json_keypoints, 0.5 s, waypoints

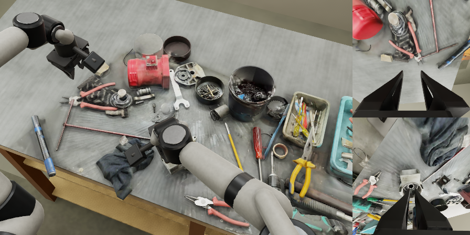R 381 -37 94, 13 -4 -99, 68 73 6, 11. L 505 304 137, -1 0 -100, -98 18 1, 41. Camera 4 -191 947, 48 18 -86, 35 -94 0
{"right": {"points": [366.0, -32.4, 212.5, 370.5, -48.7, 92.7, 391.6, -25.8, 94.4]}, "left": {"points": [506.0, 303.9, 256.6, 475.3, 309.2, 136.8, 535.2, 298.4, 136.4]}}

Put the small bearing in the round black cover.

{"right": {"points": [535.6, -36.2, 182.0, 580.3, -57.0, 72.2, 592.1, -41.2, 75.8]}, "left": {"points": [505.9, 304.0, 256.5, 474.5, 309.5, 136.7, 535.8, 298.4, 136.3]}}
